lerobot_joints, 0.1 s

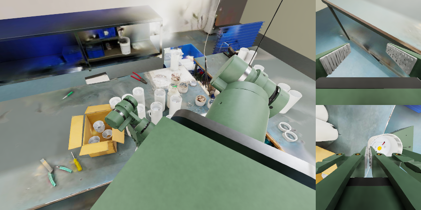R joints 112 -119 83 95 -28 -120 -65, 371 -316 161, 0 0 -100, -93 36 0, 4. L joints -79 -90 105 -100 18 45 -22, 605 418 106, 72 0 -69, 1 -100 1, 85. Torso joints 368. Base. Head -58 48. Camera 85 -54 904, 36 -57 -74, -84 -54 0
{"right_j1.pos": 111.9, "right_j2.pos": -119.1, "right_j3.pos": 83.1, "right_j4.pos": 94.9, "right_j5.pos": -27.5, "right_j6.pos": -119.7, "right_j7.pos": -64.9, "right_grip.pos": 5, "left_j1.pos": -78.7, "left_j2.pos": -89.6, "left_j3.pos": 105.2, "left_j4.pos": -100.3, "left_j5.pos": 17.7, "left_j6.pos": 44.9, "left_j7.pos": -22.0, "left_grip.pos": 100, "t1.pos": 368.0, "forward.pos": 0.0, "left.pos": 0.0, "turn_left.pos": 0.0, "pan.pos": -57.9, "tilt.pos": 48.0}

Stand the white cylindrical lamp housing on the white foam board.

{"right_j1.pos": 112.5, "right_j2.pos": -119.2, "right_j3.pos": 82.9, "right_j4.pos": 95.5, "right_j5.pos": -27.7, "right_j6.pos": -121.2, "right_j7.pos": -64.9, "right_grip.pos": 0, "left_j1.pos": -78.7, "left_j2.pos": -89.6, "left_j3.pos": 105.2, "left_j4.pos": -100.3, "left_j5.pos": 17.7, "left_j6.pos": 44.9, "left_j7.pos": -22.0, "left_grip.pos": 100, "t1.pos": 368.0, "forward.pos": 0.0, "left.pos": 0.0, "turn_left.pos": 0.0, "pan.pos": -57.8, "tilt.pos": 47.9}
